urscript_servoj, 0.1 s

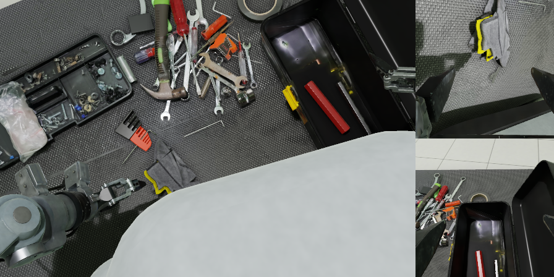R joints -127 65 69 135 34 -26 -23, 293 -342 375, 77 19 -60, 23 -97 0, 101. L joints 67 -20 24 -111 -112 23 -17, 190 170 137, 8 -51 -85, 20 -83 52, 80. Camera 98 32 1186, 15 -4 -99, -27 -96 0
servoj([-2.2169, 1.1339, 1.2119, 2.3518, 0.5889, -0.4544, -0.3938]) # right
rq_move(0) # right
servoj([1.1709, -0.3499, 0.4126, -1.9383, -1.9530, 0.3943, -0.2936]) # left
rq_move(54) # left

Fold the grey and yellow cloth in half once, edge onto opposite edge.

servoj([1.1754, -0.3413, 0.4109, -1.9429, -1.9552, 0.3879, -0.2864]) # left
rq_move(52) # left
